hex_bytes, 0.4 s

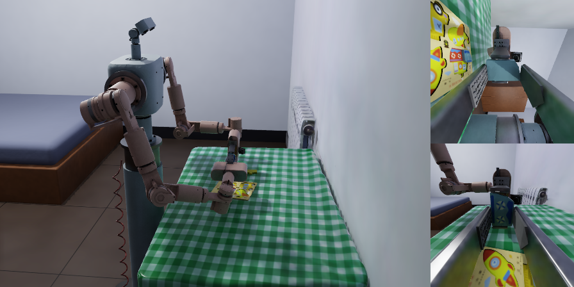R 75 749 1831, 10 2 99, 100 0 -10, 31. L 74 743 1853, -12 -1 -99, 2 -100 1, 48. Camera 869, 0 34 94, 100 0 0

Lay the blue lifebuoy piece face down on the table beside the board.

8008008008008008005BF8008008008088007F7784
